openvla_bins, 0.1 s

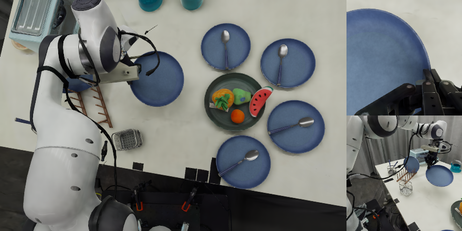R -165 -130 792, 10 37 92, -99 10 7, 4. Camera 926, -15 -12 -98

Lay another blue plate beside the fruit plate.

132 129 133 124 133 124 0
